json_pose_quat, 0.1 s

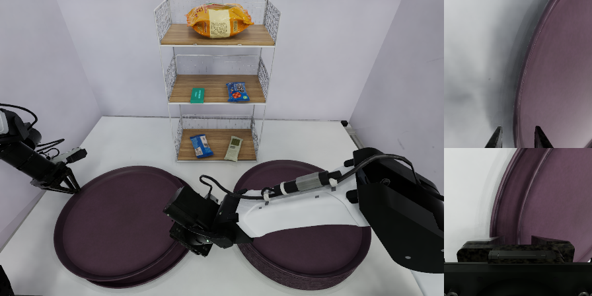R 203 104 33, 33 48 -82, 27 78 56, 37. L 322 439 56, 1 -49 -87, -29 -84 47, 29. Camera -84 5 589, 75 0 -66, 1 -100 1
{"right": {"position": [0.203, 0.104, 0.033], "rotation": [0.122, 0.182, 0.935, 0.278], "gripper": 0.037}, "left": {"position": [0.322, 0.439, 0.056], "rotation": [0.250, 0.957, -0.140, 0.041], "gripper": 0.029}}

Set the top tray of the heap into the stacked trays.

{"right": {"position": [0.203, 0.107, 0.032], "rotation": [0.123, 0.181, 0.936, 0.275], "gripper": 0.019}, "left": {"position": [0.324, 0.439, 0.053], "rotation": [0.246, 0.958, -0.141, 0.041], "gripper": 0.019}}
